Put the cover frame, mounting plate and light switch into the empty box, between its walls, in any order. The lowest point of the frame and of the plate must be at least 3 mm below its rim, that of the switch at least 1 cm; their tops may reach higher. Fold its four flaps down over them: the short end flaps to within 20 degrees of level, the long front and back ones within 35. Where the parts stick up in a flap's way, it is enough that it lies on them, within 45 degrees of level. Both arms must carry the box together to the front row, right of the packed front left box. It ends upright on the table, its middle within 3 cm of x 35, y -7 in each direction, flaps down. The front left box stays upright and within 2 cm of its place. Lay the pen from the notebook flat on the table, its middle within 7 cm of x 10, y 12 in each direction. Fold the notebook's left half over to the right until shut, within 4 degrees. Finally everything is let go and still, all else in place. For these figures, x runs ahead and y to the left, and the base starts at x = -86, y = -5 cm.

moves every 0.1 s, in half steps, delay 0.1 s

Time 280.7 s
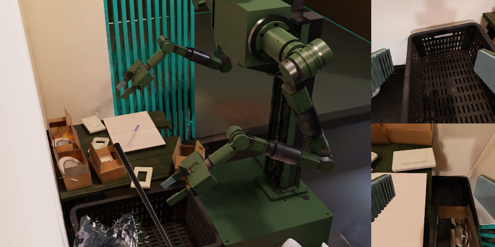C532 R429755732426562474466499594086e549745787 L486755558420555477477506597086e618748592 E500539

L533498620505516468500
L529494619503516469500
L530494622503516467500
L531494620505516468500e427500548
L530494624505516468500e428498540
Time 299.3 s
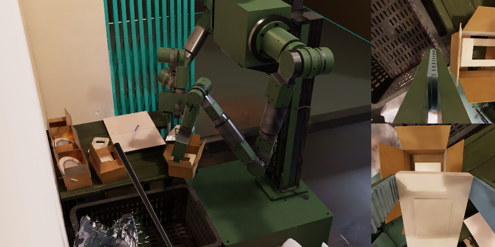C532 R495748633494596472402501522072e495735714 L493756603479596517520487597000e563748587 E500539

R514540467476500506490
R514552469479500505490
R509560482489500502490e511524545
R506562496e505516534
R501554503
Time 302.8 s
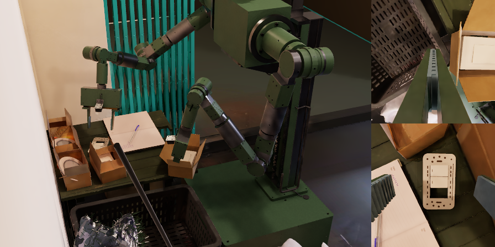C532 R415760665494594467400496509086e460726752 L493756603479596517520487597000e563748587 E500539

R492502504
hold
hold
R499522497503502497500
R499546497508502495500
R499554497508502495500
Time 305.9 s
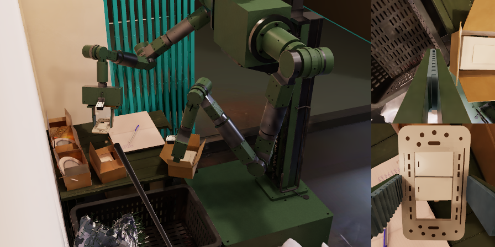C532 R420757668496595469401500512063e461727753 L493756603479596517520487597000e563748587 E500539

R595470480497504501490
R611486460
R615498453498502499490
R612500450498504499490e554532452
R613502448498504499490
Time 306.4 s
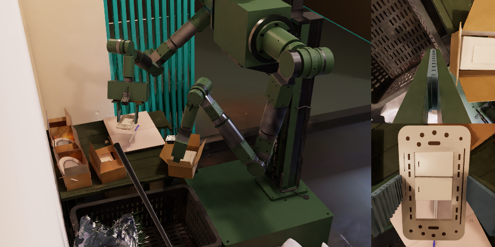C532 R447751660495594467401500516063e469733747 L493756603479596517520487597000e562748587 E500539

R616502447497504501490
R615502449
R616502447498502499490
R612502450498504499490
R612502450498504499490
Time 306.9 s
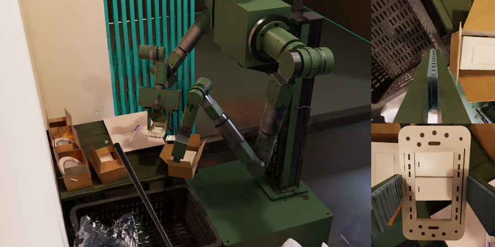C532 R474752648493594466402500520064e483738734 L493756603479596517520487597000e562748587 E500539

R587500460
R564500470
R533500485
R508498495
hold
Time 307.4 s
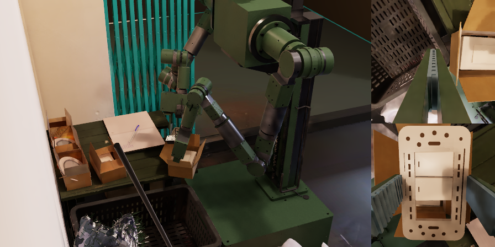C532 R496752639493593465402500521064e494740724 L493756603479596517520487597000e562748587 E500539

hold
R512526492507502498490
R524552481514502497490
R523564483511500498490
R517570489
R508554495
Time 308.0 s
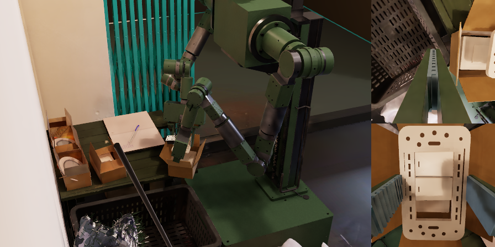C532 R499763635494596471402500522063e498741723 L493756603479596517520487597000e562748587 E500539

R502538501
R501530503
R502530501
R500516500503498499514
R500502500503500499506
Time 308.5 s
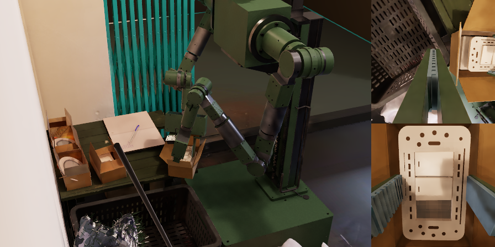C532 R500772635494596472403500522066e500743727 L493756603479596517520487597000e562748587 E500539

hold
hold
hold
hold
R500478500
R500456500
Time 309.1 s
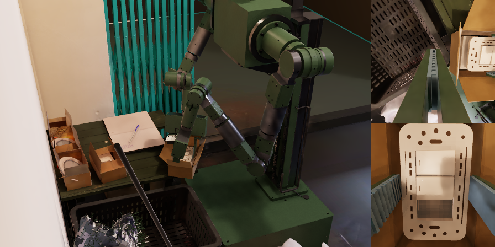C532 R500772636494596473402500522069e500743726 L493756603479596517520487597000e562748587 E500539

R500438500
R500428500503498499500
R502440511
R506456525
R513480558492500504460
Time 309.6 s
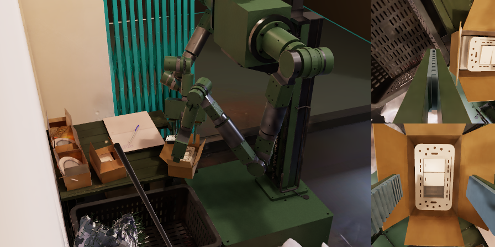C532 R500756637495597474402500521069e497740721 L493756603479596517520487597000e563748587 E500539

R518498585483500505460e497536595
R519510603484500503460e503540625
R520512608483500505467
R516512583486502503484
R511510562491500501500
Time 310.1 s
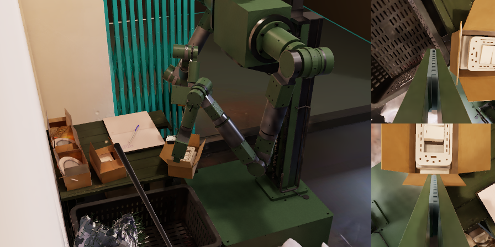C532 R505756660491592461402500521000e498747744 L493756603478596517520487597000e563748587 E500539

R505506532
R501502509
hold
hold
R500526496 L502524511
R501552492 L502550522
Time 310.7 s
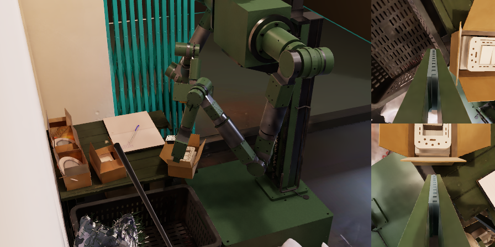C532 R506757666491590458402500522000e500749754 L492756604478596517520487597000e563748587 E500539

R496540477 L507548534507500498500
R491520460 L509536544514500497500e535508504
R490508447 L513518552521502495500e523504508
R488502445 L515502557525502494500
R489502449 L512502554523500496500
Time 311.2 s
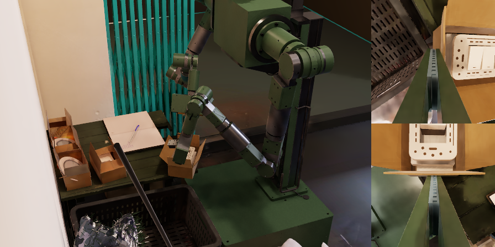C532 R504765657491591459403501522000e501749753 L495765615481594529521475595000e572750588 E500539

R489508453 L512506549519500494500
R492512463 L511512540517500495500e518504496
R495514473 L507516532516500497500e520504486
R496516477 L507520522510500497500
R496518482 L503522514507500498500
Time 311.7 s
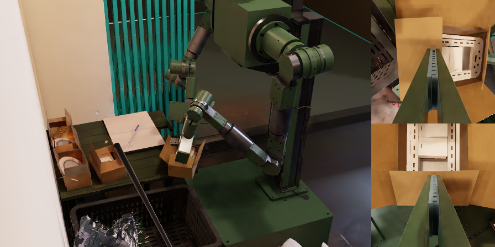C532 R502768647491591459402501522000e501748745 L497768626484588544519459589000e576751592 E500539

R497510490e511502498 L502514505
R501502498 L501504503
R508478496 L490476503
R515454495 L482448504
R532446493 L460442509e423486484
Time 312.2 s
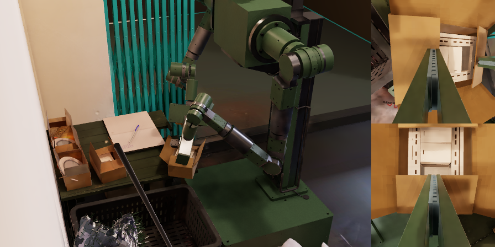C532 R503767645491591459402500521000e502748742 L496767627485587546518457588000e575750592 E500539

R545446489 L442444513e411480476
R566468484 L417466516
R582490479 L403492520
R579502482 L423508518e441480480
R568506484 L445520512e464488470
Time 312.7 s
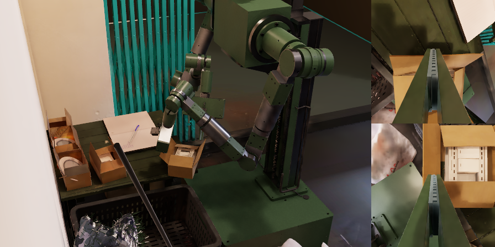C532 R518758641491590458402500522000e509747732 L477758632484587547519456588000e556746590 E500539

R538524490e550510508 L483530500
R512538496e543514527 L514534497
R485528505 L541520492
R462512510 L558504487
R451504512 L558502487e545516482
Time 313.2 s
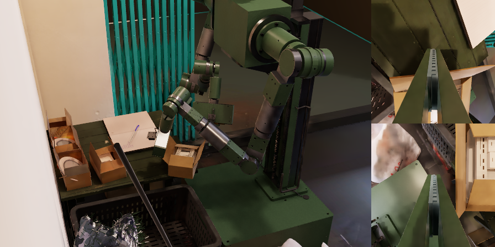C532 R523764640492591459402501521000e517749734 L478763632484587547519456588000e557746586 E500539

R446502512e487502519 L554508488e545514482
R451504512e491502518 L545510489
R458506510 L540516491
R464510510 L530520494
R468514507 L521522495
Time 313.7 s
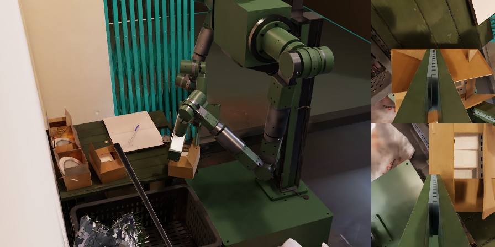C532 R511765643492591458402501521000e512749739 L490766629484587547519456588000e568750583 E500539

R476518506 L514490492
R483518505 L507458488
R492484510 L503460475491500501500
R499452515 L502470467483500505500
R496460539513502499540 L501484451469500508500
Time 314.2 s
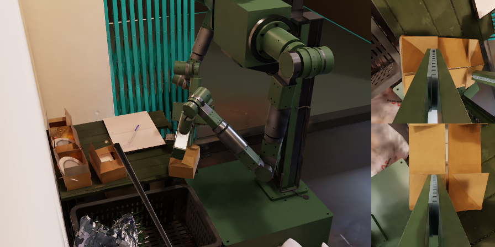C532 R506765645491591459402501522000e509749741 L493761624484589543519460590000e568749581 E500539

R498474559525502494540 L502496437456500509500
R498486563528500493527 L503500446462500510500e475488446
R496496563528500493507 L502500460474500507500e481490453
R496500533514500497500 L499500478486500503500
R500500504 L500500496
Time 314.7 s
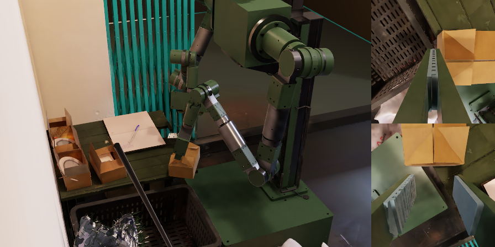C532 R505760660495598479403500523040e505747734 L494760612477596516521489597000e562747572 E500539

hold
hold
hold
R496504477490500503514 L493504519512500496500
R489506455481500506514 L485506539525500494500
R485510441475500506500 L481508557537500492500
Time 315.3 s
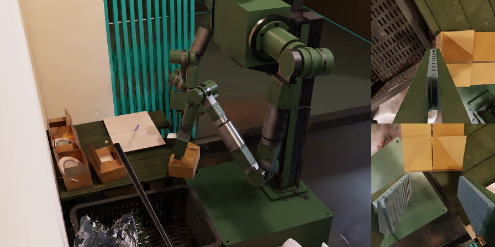C532 R504760656494596474403500523052e505747734 L493760614479596520521484597000e562747572 E500539

R484514432472500507500 L477510568545500489500
R490520452483500505500 L484514554532500493500e511504517
R494522470491500501500 L491520535518500496500e514504507
R495526479 L497526525507500498500
R497528484 L503530520
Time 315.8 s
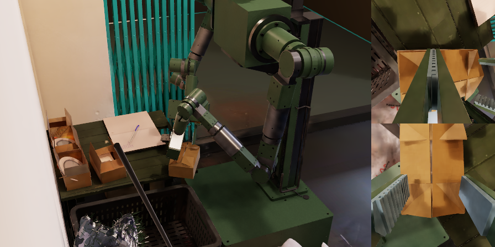C532 R501764643491590458403500523054e507748739 L489764628484588545519458589000e565749578 E500539

R498516493 L503518510
L503504503
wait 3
L499504502
R501500498 L499506502
R501502498 L499506504
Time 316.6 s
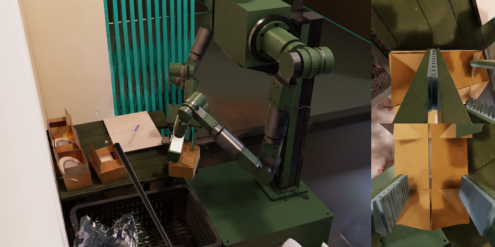C532 R501767642491590458403500523054e507749740 L489768629484588546518457589000e568749579 E500539

L499508504
L499504502
L500500500
L501498498
L500500500
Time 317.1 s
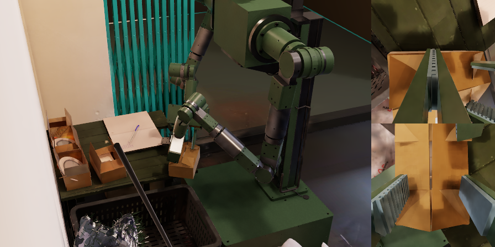C532 R501768641491590458402500522054e507749740 L489768630484588546518457589000e568749579 E500539

hold
R500502500
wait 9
R502486507 L499482491
R503470516 L496466482
R506468530507500498500 L502468467489500502500
R509472540511500498500 L510476457479500505500
R512480554520500497486 L516482444467500509500
R516486568528500493486 L522488434458500510500
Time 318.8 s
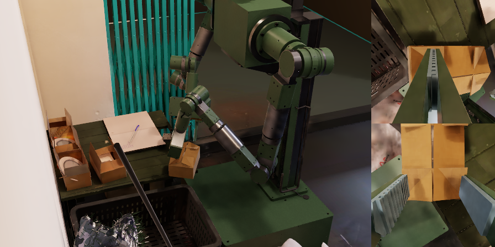C532 R503762650492593465403500522049e506748738 L490762622482592536519468593000e564748576 E500539

R512488554522500493500 L518492447467502507500
R508492537516500497500 L512494462477500504500
R504496518509498499500 L505496481489500502500
L501498496e496498488
hold
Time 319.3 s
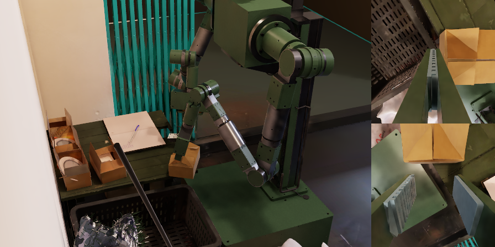C532 R505760660496598480403500522040e505746734 L494760612478596514520490597000e561747570 E500539

hold
hold
hold
R499526497 L499526504
R498552495 L499550508
R499562497 L503560510
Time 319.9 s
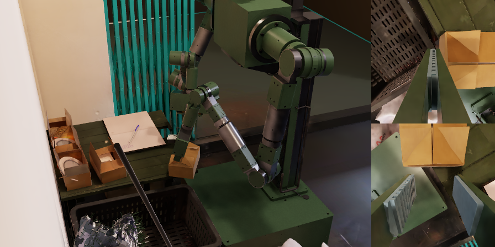C532 R505763659496598479402500522040e505747735 L493763612477596515520490597000e563747569 E500539

R499562497 L503564510
R499550497 L503550510e540512519
R500536496 L504536508e535512528
R499518491 L506518513
R496506488 L503506514
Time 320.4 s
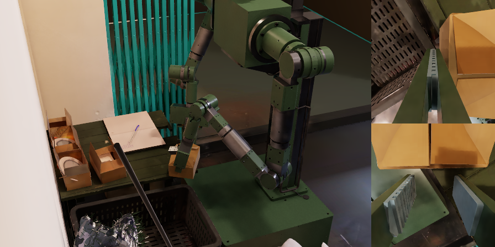C532 R505776658496598479403500522040e507749742 L494776615478596514521491597000e572750571 E500539

R495502485 L503502516
R497500484 L505500517e511506534
R498500493 L504500508e510506529
L502500505
L500500504
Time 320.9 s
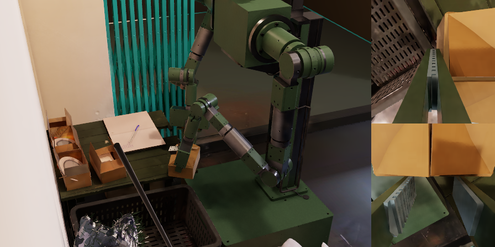C532 R505777656496598481402500521040e507749740 L494776616477596513520492598000e573750575 E500539

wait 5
R499478497 L501480503
R499458497 L501460503
R494452500 L495452507
R490452503 L490452511e467494537
R466466522497496501500 L473466528502494501500e463494553
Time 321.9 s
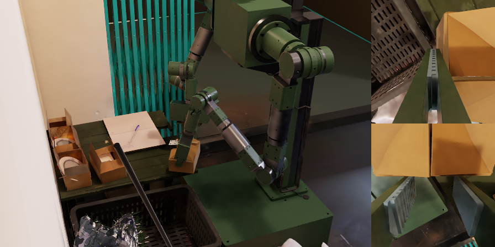C532 R504769657497598482402500521040e505747738 L494768616478597513520492598000e569750579 E500539

R443478539498490499500 L458478544502488501500
R426492551500486500500 L446488553502486501500
R418498555499488502500 L440496559502486501500
R417500557499488502500 L437498562500486500500
R417500557500488500500e432480573 L437496560500486500500
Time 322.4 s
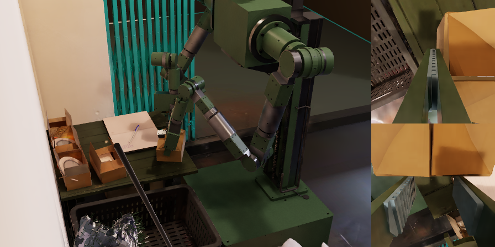C532 R487765669499598481400500510040e493745747 L482765628476597510508492599000e558746593 E500539

R416500559500488500500e431476577 L438496562502486501500
R415498558499486502500 L438496563501486503500
R415500558500486500500 L438498563502486501500
R417500557498486499500 L438498563502486501500e447464529
R416498554498488499500 L437496562502486501500e441460521
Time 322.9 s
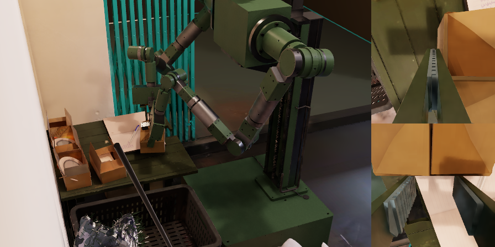C532 R465765685502598481400501496040e478739766 L465766643475597506494492600000e546739606 E500539

R414498553500488500500 L432494558499486502500
R411500546499486502500e455462552 L432496552500486500500
R405500537499484502500e455460541 L428496546502484501500
R406500525500486500500 L424496534501486503500e426444487
R407500515500490500500 L424496521501488503500e419438472
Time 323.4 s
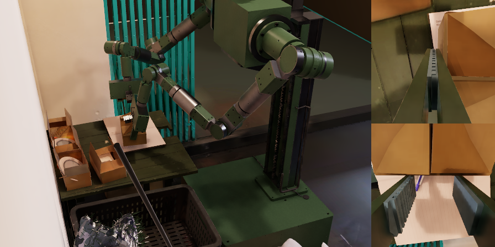C532 R441765697505598480402501481040e468731778 L447766656475597502479492598000e530727612 E500539

R408500500500490500500 L421496505501488503500
R410500490498490499500 L422496499500490500500
R413500481498490499500 L425498489500490500500e434426478
R414500473500490500500 L422496480499490502500
R416500469499490502500 L425498479501488503500
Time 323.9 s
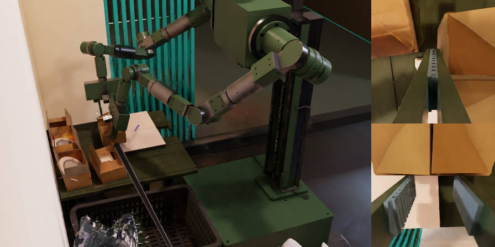C532 R416766697507598481404501471040e457722774 L427767656474597500469492595000e511709606 E500539

R416502469500490500500 L425498477501488503500
R436510472500492500500 L443506481499492502500
R457518473e485506454 L458512482499494502500
R482528480e500522466 L479522488
R500540483 L495534490
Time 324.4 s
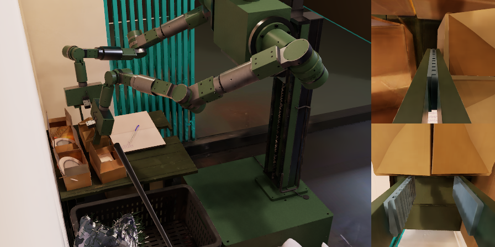C532 R399769690507598481407500464040e449717762 L413769650473596498462492592000e500690603 E500539

R504530489 L501530496
R503520492 L501522498
R502518494 L500518500
R502518494 L501518503
R503512497 L501512503
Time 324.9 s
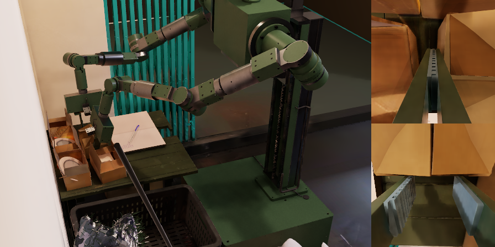C532 R399776688507598481406500465040e451720759 L412775648473596497461492592000e500692603 E500539

R503504499e507508492 L499504504
Re505506491 L499500504
L499500504
hold
L500500504
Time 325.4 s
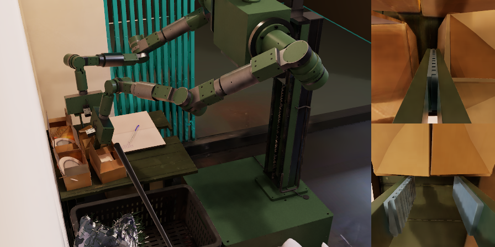C532 R399777688507598481406500465040e452721758 L413776648473596497461492592000e500693604 E500539

L500500504
hold
R498500506 L502500494
R494500515 L505500487
R494490515 L504476489
R495480513 L504454495e507518492
R496454511 L501430496e506514500
R499432508 L502416501
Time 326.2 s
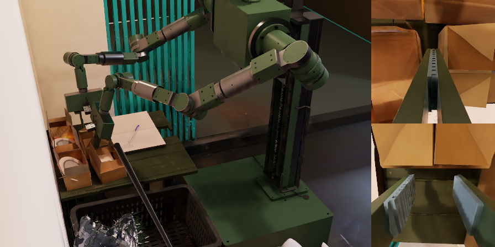C532 R399773690508598481407500464040e452721760 L414769647473596498462491592000e501696599 E500539

R520442503498506499500e504506501 L506420496
R540460502496514499500e521524506 L510428484501502503500
R572482497494524500500 L537452458508500507500e527570438
R600500494496530500500 L559470439512500513500e553610413
R613508495494534498500 L577486418514500514500
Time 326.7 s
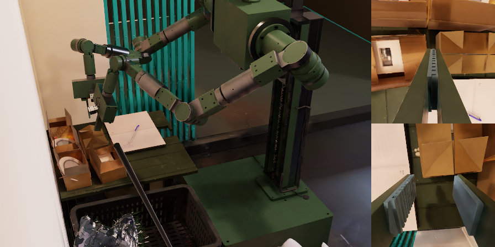C532 R410761689505597476402499478040e456725763 L419749643468595503464485592000e504702589 E500539

R617506494492536499500 L587484408516500514500
R617506494494534500500 L587488398515498516500e596602407
R618508492494532498500 L585490397515500516500e610598421
R589506494494526498500 L581498396504500512540
R565504496496518499500 L577500390490500509540
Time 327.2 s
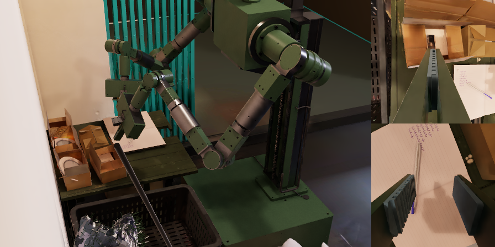C532 R441762688497595470401500510040e475740768 L441744618454587515467467589006e526727563 E500539

R533504497498508499500 L573502388486500508540
R507502498 L569504387486502510540e584530435
L569508387486502508537e593528438
L572510386486500508519
Re490494511 L567508386485500507500
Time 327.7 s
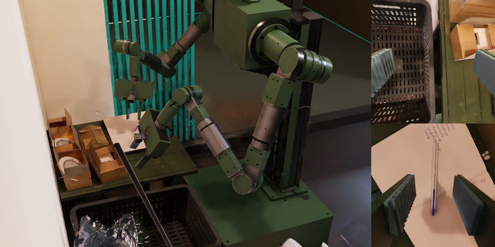C532 R447762687496595469401501516040e481743768 L460744588446584506472475593084e549734543 E500539

Re489494513 L567506386486500508500
L554506411489502507500
L541506434492502504500
L521504467e539502487
L507504492e510508508
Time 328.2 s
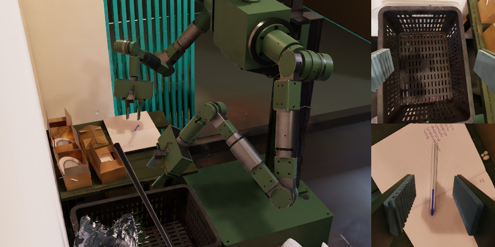C532 R447762687495595469401500516040e480742769 L474744564441581498473483595086e571732525 E500539

hold
hold
hold
R498526499513504499500
R499554497527506495500
R500560496530504494500
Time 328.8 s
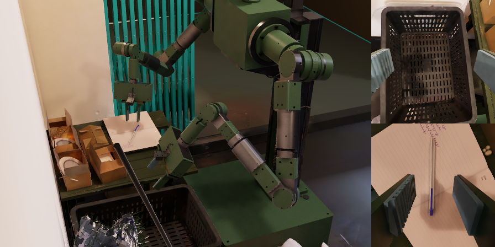C532 R446766688496597476402500518040e479742767 L474744563441581498473483595086e573733526 E500539

R500560494527504495500
R500544494513502499500
R500530496
R501526498e498500510
R500526500e498500510
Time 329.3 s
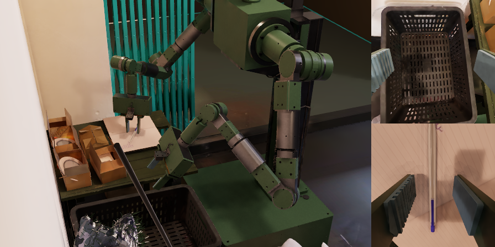C532 R446778686498600490402500520040e477741761 L474744563441581498473483595086e573733526 E500539

R500514500500500500460
R500504500500500500460
R500502500500500500477
R500502500500500500493
R500500500500500500494
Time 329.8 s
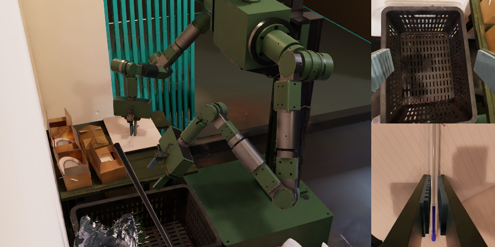C532 R447781686498600491402500520007e477741762 L474744563441581498473483595086e573733526 E500539

R500500500500500500494
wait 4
R500476500
R500450500
R509450486500506500494
R519458473500512500494
R542478443500528500494
R562494418500542500494e528510419
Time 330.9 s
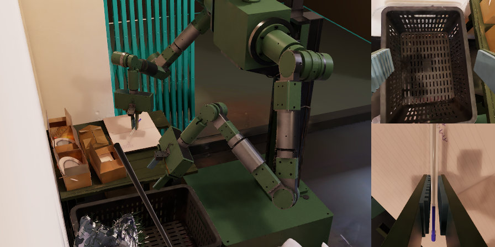C532 R449771682498600491404500529007e476740754 L474744563441581498473483595086e573733526 E500539

R574500404500546500494e538510408
R578502399500548500494
R581502396498548499494
R580504397498548499494
R565508415500540500494
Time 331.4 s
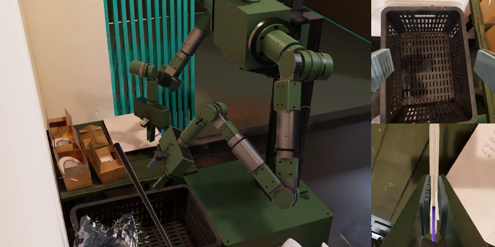C532 R469771657494600493428500570007e488742731 L474744563441581498473483595086e573733526 E500539

R551512436500532500494
R531530462500518500494
R515546482
R507544494
R503536499
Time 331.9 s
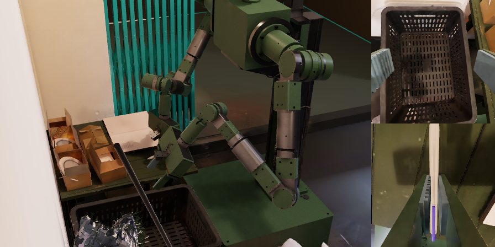C532 R478778644493600495443500582007e500742720 L474744563441581498473483595086e573733526 E500539

R500530500e494506515
R499528502e493504514
R501516503500500500518
R502504501500500500517
R500500500500500500510
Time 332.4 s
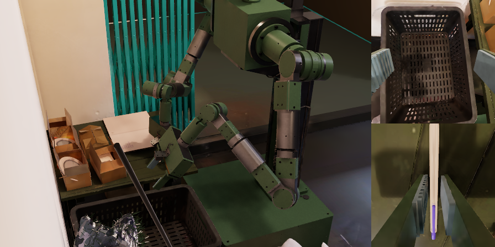C532 R478784644493600495443500582019e500744722 L474744563441581498473483595086e573733526 E500539

hold
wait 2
R500476500
R500452500
R489456507503502503500
R477464515508506507500
